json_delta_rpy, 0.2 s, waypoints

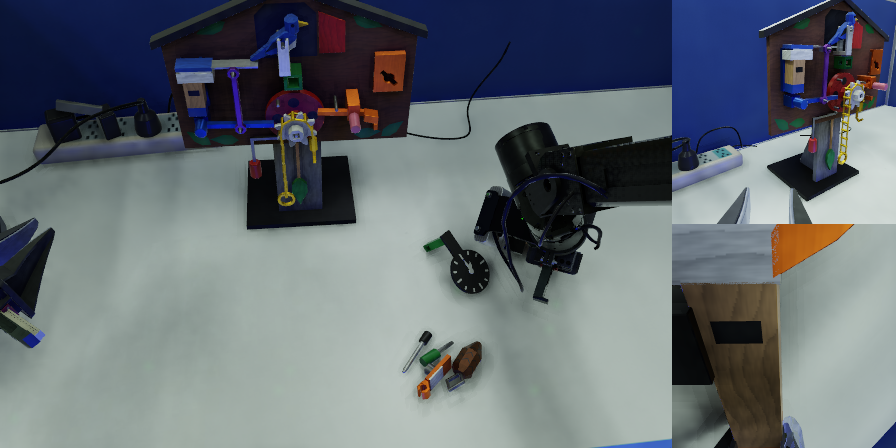R 440 -318 24, 38 -45 -81, 73 -40 56, 19. L 364 270 188, 79 -60 14, -61 -79 0, 19. Camera -43 22 618, 68 -6 -73, -9 -100 0

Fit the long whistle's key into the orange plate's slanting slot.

{"right": {"position": {"x": 0.9, "y": 0.2, "z": 3.4}, "rotation": {"roll": 0.0, "pitch": -0.2, "yaw": -0.1}, "grip": 0.00}, "left": {"position": {"x": 0.0, "y": 0.0, "z": 0.2}, "grip": 0.20}}
